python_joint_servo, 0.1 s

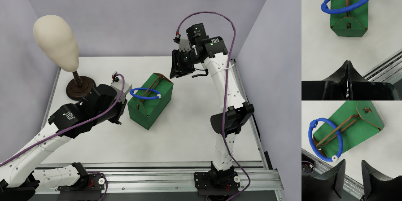R joints 17 116 137 -82 -20 8, 392 -114 288, 35 47 -81, 32 -87 -36, 30. L joints -49 64 78 -56 -11 -10, 210 105 290, 64 -42 -64, -56 -83 -1, 0. Camera -154 3 952, 53 -1 -85, -1 -100 1
right.servo_j([0.297, 2.024, 2.398, -1.424, -0.348, 0.143])
right.gripper.move(0.030)
left.servo_j([-0.860, 1.116, 1.369, -0.969, -0.191, -0.169])
left.gripper.move(0.000)

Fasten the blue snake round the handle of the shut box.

right.servo_j([0.275, 2.018, 2.386, -1.411, -0.297, 0.133])
left.servo_j([-0.855, 1.117, 1.368, -0.960, -0.187, -0.166])
